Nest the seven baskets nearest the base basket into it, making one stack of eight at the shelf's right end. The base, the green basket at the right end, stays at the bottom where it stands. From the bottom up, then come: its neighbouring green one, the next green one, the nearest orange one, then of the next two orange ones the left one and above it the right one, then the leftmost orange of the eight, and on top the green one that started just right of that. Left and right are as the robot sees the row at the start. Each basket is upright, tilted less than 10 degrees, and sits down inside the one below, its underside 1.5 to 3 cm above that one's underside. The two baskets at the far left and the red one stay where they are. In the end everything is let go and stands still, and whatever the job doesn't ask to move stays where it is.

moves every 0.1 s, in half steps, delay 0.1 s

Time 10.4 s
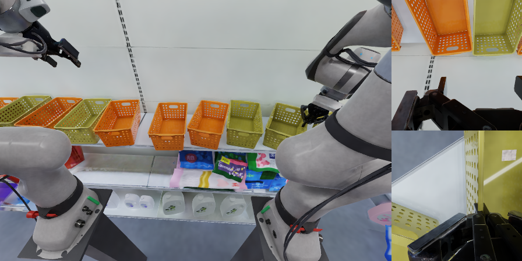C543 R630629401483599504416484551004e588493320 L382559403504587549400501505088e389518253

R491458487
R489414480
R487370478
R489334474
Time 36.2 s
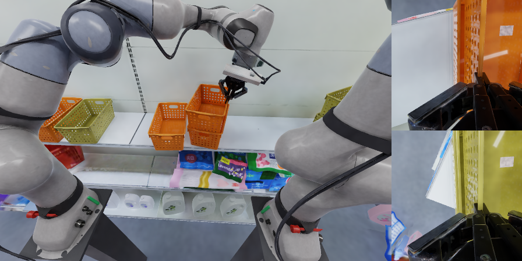C543 R691597391492599512456486589004e598496324 L534603409479598501406480526003e440527360

R514584496 L509574505501506496497
R512584495 L506576502501506496497
R509578496 L502568499
R509570496 L499560498
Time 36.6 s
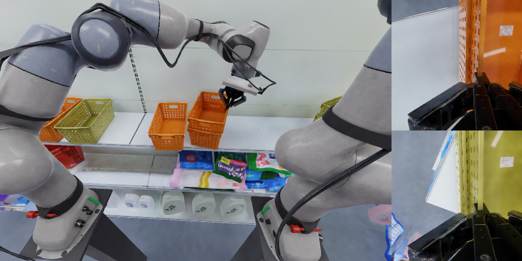C543 R691608391492599511456486589004e600497328 L536614410480598500406480528003e441530362

R511552499 L498542499
R510536501 L498526499
R510522503501502502531 L498514501502500499530
R510516503501502502531 L498506499502500499530
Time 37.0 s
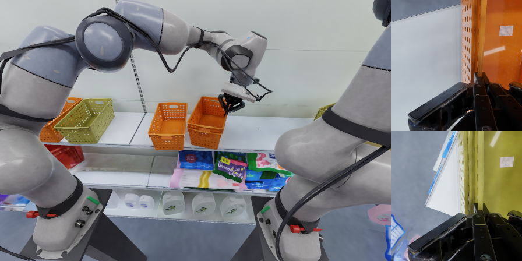C543 R691614390492599511456487589004e601499330 L536620410480598500406480529003e442532362

R510512503501502502531 L500504500502500499530
R510512503501502502518 L500504500502500499519
R510512503501502502506 L500504500502500499506
R510512501
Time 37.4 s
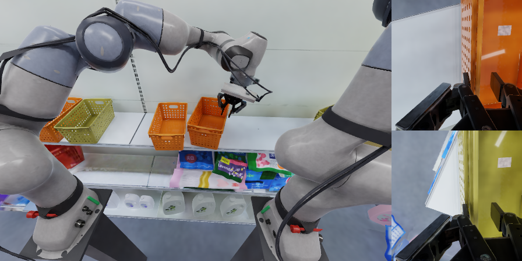C543 R691614391492599511456486589035e601499331 L536620410480598500406480529033e442532362

R510512501 L499504498
R510512501 L497502497
R508508502 L496498499
R505504504 L496496499
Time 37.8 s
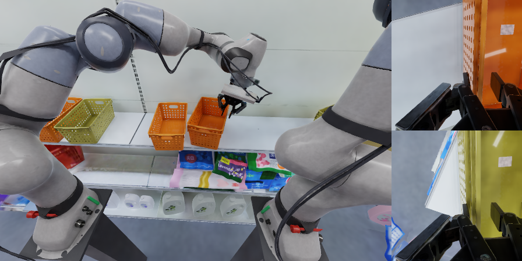C543 R692615390491599512457485589034e602499331 L536622410480598501406481529034e442532362

R503502503 L496494501
L496494499
R501474498 L501472498
R499450496 L504452499
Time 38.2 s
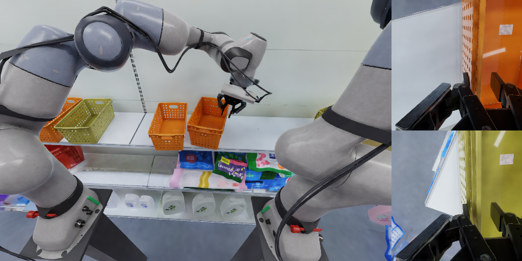C543 R693616391491599511457486589034e603500332 L536621410480598501406481528034e441531362

R492414492 L497422497
R479386486 L487398496
R448374479498496501500 L460394493
R419376477498494501500 L441398490492498500500
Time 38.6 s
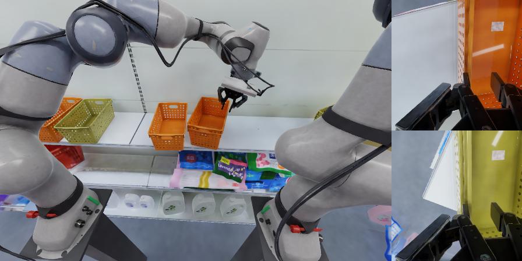C543 R694607393492599513455485588034e602499330 L535611411480598505406480527034e439527360

R400400478498494501500 L425422487490498499500
R391424482498494501500 L414446487487500501500
R383454482495494503500 L403468483487500501500
R376474482495492503500 L402482479488500499500
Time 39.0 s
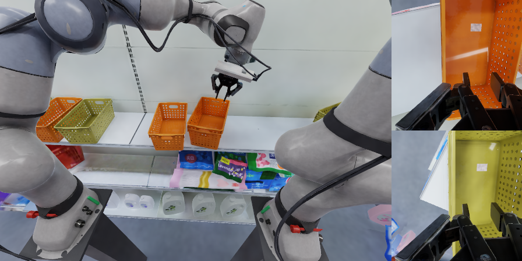C543 R685592393491599513451484586034e596494320 L526598412480598505405479524034e432517357

R372484481496492501500 L403488477490500497500
R398490480496494501500 L426492475490502497500
R396492477496494499500 L426494475492502498500
R396496477496492499500 L426496475493502496500
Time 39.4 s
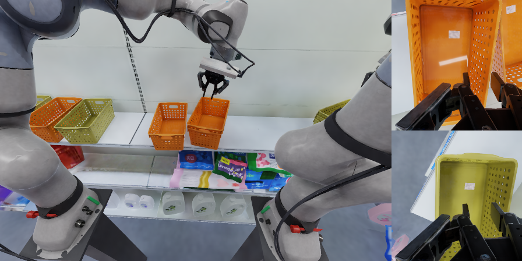C543 R671590394488599512447484583034e590492311 L511596413478598503405478522034e423509353

R386498479496490499500 L418498475491502495500
R404498479497494497500 L436498478491504493500
R402498479497492497500 L431496481493502494500
R400500480499492498500 L429496480493502494500
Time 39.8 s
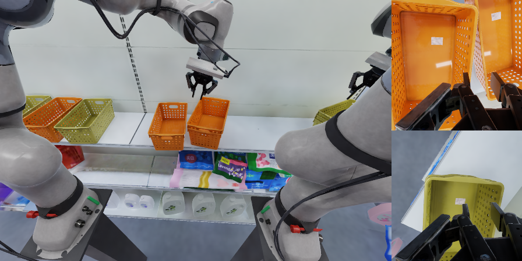C543 R659590394487599510442484580034e587491305 L499596412478598502405478520034e416502347

R391502482499490498500 L420496480493502494500
R408502481499492496500 L438496483493502494500
R406502480499492496500 L436494484493502494500
R404502479499490496500 L432494483495502495500
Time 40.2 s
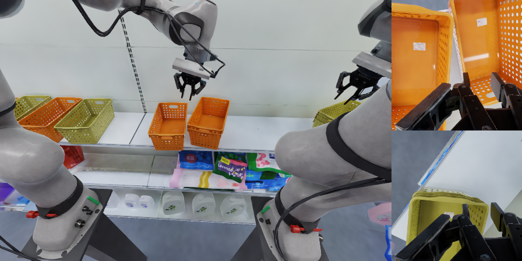C543 R646590395485598510438483576034e584491299 L487597411478597501404478518034e410498340

R395502481499488496500 L425496485495500495500
R414502480500492494500 L442494486495502495500
R410502479500492494505 L439494487496502493505
R408504481500490494505 L437492487496502493505
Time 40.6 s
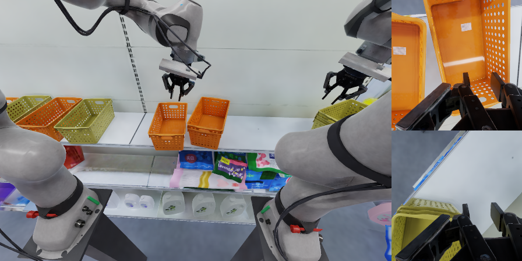C543 R635590396484598509433483572034e581491295 L476598411477597500404477516034e407495334

R397504482500488494505 L427494486496500493505
R416504483500492494500 L445492489496502493500
R414504482500492494500 L443492488496502493500
R410504481502490494500 L441492488496502493500
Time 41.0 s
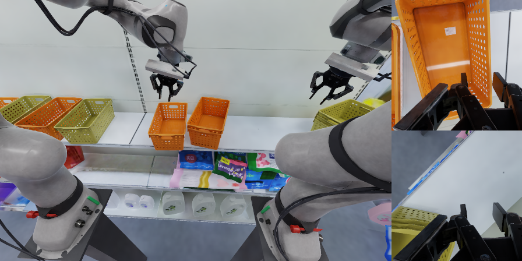C543 R622591396483598507428483567040e579492289 L463598410477597499403477513039e403493326

R399506482501488496500 L430494489496502493500
R416504483501492496500 L449494490496502493500
R411504484503492497500 L446494491496502493500
R407504484502492499500 L444492491498502493500
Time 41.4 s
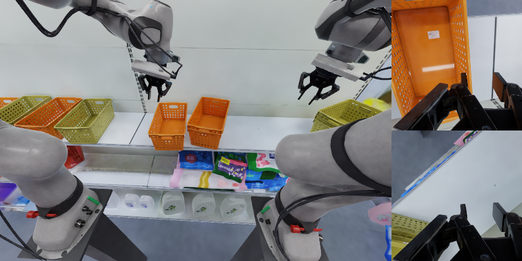C543 R611591396484599505423484561040e578493286 L451598410477597498403477510039e400492319

R396504486502490499500 L434494492498502491500
R413504486502492499500 L450492492498504491500
R409504485504492499500 L446492491498502491500
R407504484504492501500 L444492493498502493500
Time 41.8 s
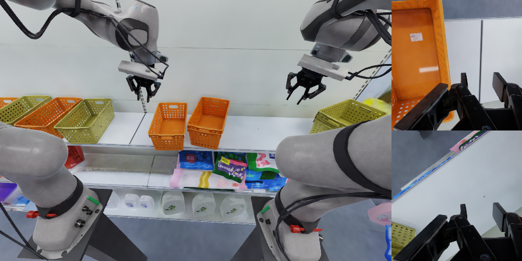C543 R599592397484599503418485556040e577493283 L439599409477597497403477508039e398491314

R396506486504490501500 L435492494498502493500
R415504485504494501500 L454492495498504493500
R413504484504494499500 L449492496498504491500
R411504484504494501500 L445492497498504491500
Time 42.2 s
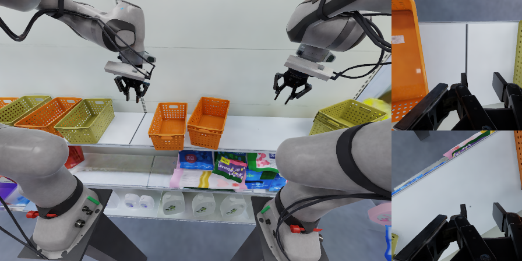C543 R586592397483599502415484550040e577494282 L427599408477597496403477506039e396491309

R399504484504492501500 L434492498498502493500
R417504483504494499500 L450492501498502493500
R417504483502494499500 L448492502500504494500
R413506484502494499500 L443492503500504494500
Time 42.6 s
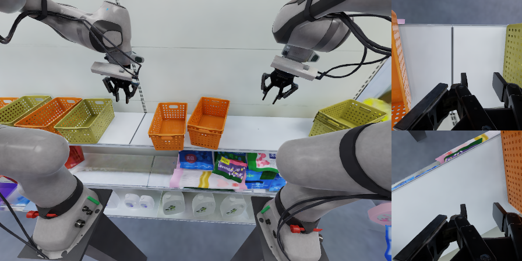C543 R574592398482598501412484544040e577494282 L416600408478597495402478503039e394491305

R402506485504494501500 L431492503501504496500
R421506486 L445490503
R421508486502496501500 L438488506502506499500
R418510488502496501500 L432488506502506499500
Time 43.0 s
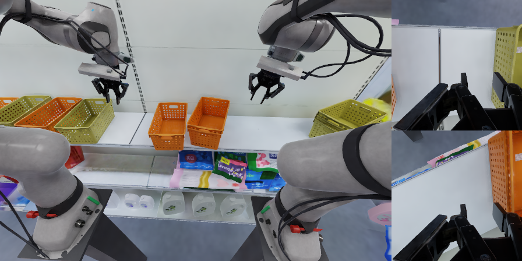C543 R562592398482598501409483539040e577494282 L406601407480598494402480501039e393492302

R408510489500494500500 L419488509
R425512492 L435488509502506501500
R423514493501496498500 L433488508502506501500
R419512498500496500500 L431488510502506501500
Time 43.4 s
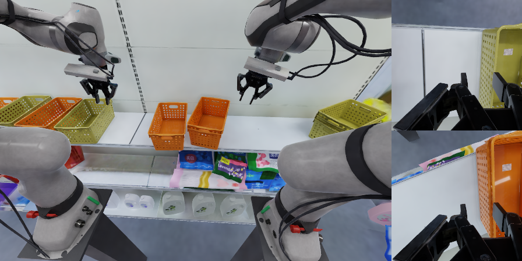C543 R550593397481598501408482534040e577494282 L394601406481598494402481499039e393492300

R413510501498496499500 L426488511
R423508501 L433488510502506501500
R431508502498500499500 L443488511
R443508503498500499500 L454488510502506501500
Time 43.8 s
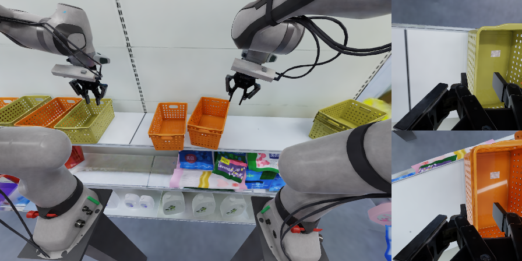C543 R540593397481598501406482530040e577493285 L384601406481598493402481498039e392492299

R452508501 L461486512502508501500
R458506501 L468486512501508502500
R469506500 L478484513501508502500
R473504499500504500500 L482484514501508502500
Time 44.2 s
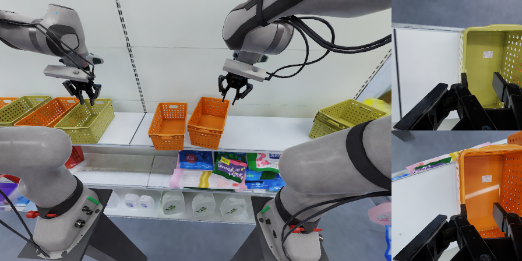C543 R533594398481598500406482528040e576492288 L378602406481598493402481497039e392492299

R476504497 L482484514502508501500
R474504497 L480486513502508501500
R472504496500504500500 L478486513500508500500
R470504496 L476486512499508502500
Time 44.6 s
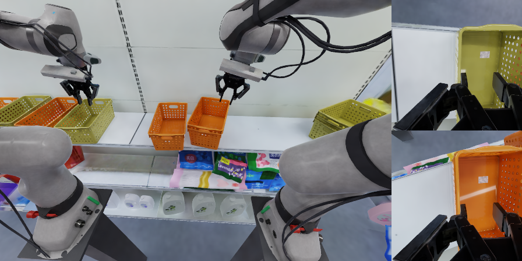C543 R530594398481598500405482527040e576492289 L375602406482598493402481496039e392492299

R474504497 L482486514501508502500
R482504497 L488486513501508502500
R487504496 L492486514501510502500
R491504495 L494486513499510502500
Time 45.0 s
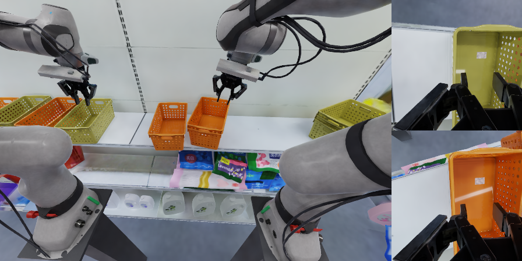C543 R528594398481598500405482526040e576492290 L373602406481598493402481496039e392492299

R491504495 L496486513499510502500
R491504495 L496486513500508500500
R493504496 L496486513502506501500
R497504497 L497486512
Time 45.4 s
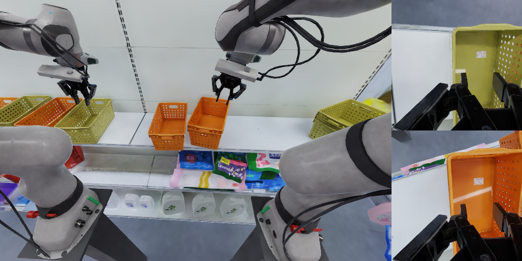C543 R526594398481598500406482528040e576492290 L373601406481598494402481499039e392492299

R502504499 L499490510
R506502500 L501494504
R509502498
R509502498
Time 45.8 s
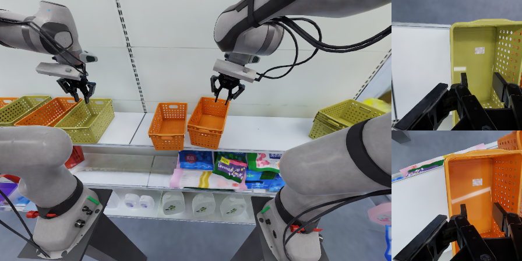C543 R526594398481598500406482529040e576492291 L372600408481598495402481500039e392492299

R507502498
R505502497
R502500499
hold
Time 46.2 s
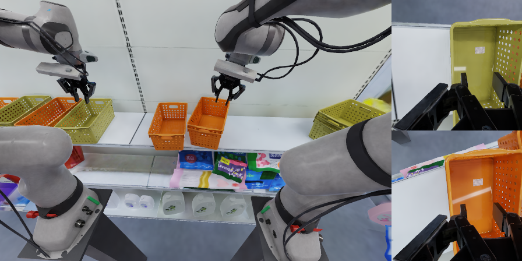C543 R526595398480598500406481529040e576492291 L372600408481598495402481500039e392492299

R504498499
R504498499
R504498499
hold
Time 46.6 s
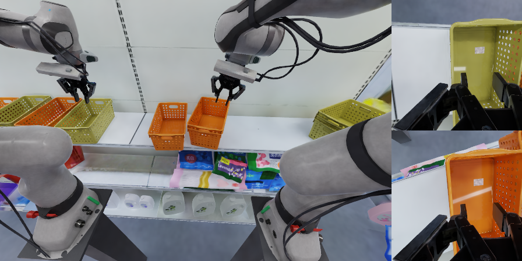C543 R526595398481598500406482529040e576492291 L372600408481598495402481500039e392492299

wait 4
R513508512 L506508514
R525520523500498500500 L511518526
R536532535 L518528540
R540546544 L522538556
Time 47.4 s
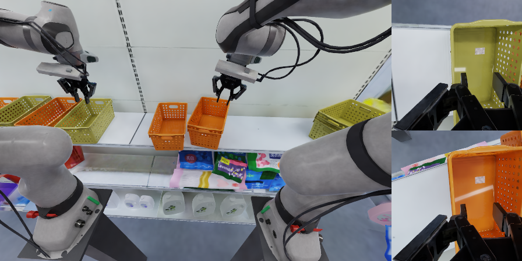C543 R528595399481598501406482529040e576492291 L373600408480598495402480500039e392492300

R540556551 L523546567
R539564554496496499500 L522552570
R533572553496494499500 L520558570
R530574550496494499500 L518560569
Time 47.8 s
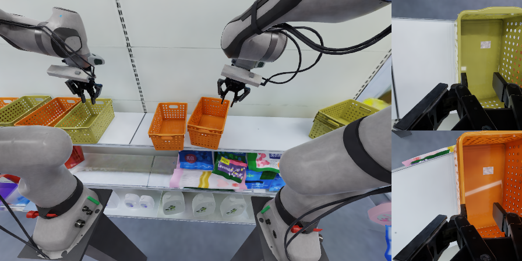C543 R534602404481598501406482529040e576491297 L376605413480598495402480501039e392491307

R517578542496494499500 L516562563
R511580536 L512564560
R498582529 L507568550
R492584521 L501572542
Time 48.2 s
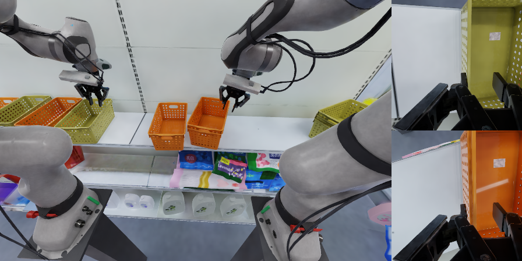C543 R537612409482598501406483528040e574491307 L378613419481598494402481500039e391491318

R488582513 L496574530
R483578508 L492574523
R480562505 L487568517
R481546503 L486562513
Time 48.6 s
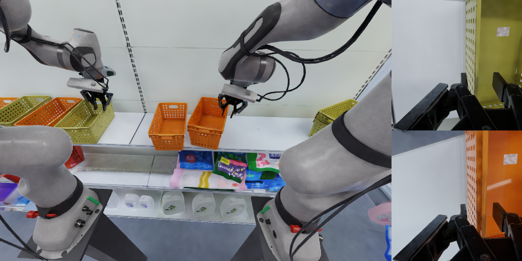C543 R537622410483599500405484528040e573492315 L378622422481598494402481501039e390492326

R482530503 L489550509
R484520504 L492540508
R485514502498498506500 L492530506
R485512502498498506500 L492522506
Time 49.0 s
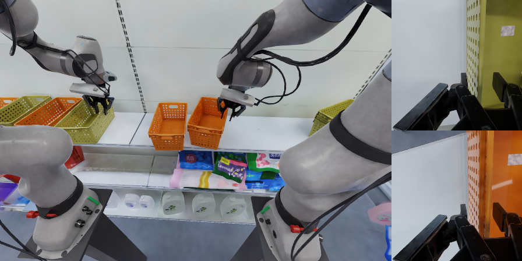C543 R537626410484599500405484527040e572492319 L377627423481598493402481501039e390493331

R485512502498498506461 L492518506504498501461
R485512502498500506461 L494516507504498501461
R485512502498500506461 L494516507502498501461
R487512503499500504477 L494516507502498501477
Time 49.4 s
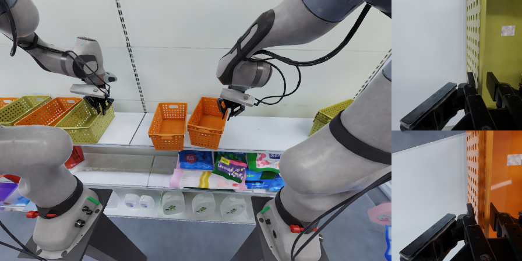C543 R536626410483599500405484527016e572492319 L377628423481598493402481501015e389493332

R493510502499500504493 L494516507502498501493
R496510499498498501495 L494516507
R498510499498500501495 L497516503
R498510499498500499495 L499516502
